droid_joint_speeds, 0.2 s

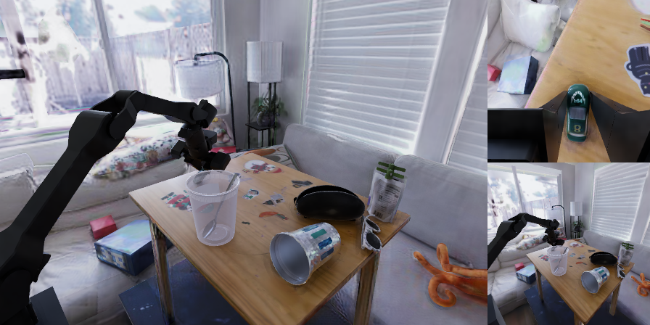R joints 21 143 123 -44 -7 3, 541 229 29, 37 28 -89, 37 -92 -13, 24. Camera 60 -449 402, 64 66 -39, 71 -70 -1

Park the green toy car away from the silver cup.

[-0.01, -0.01, -0.07, 0.06, 0.00, -0.01, 0.80]
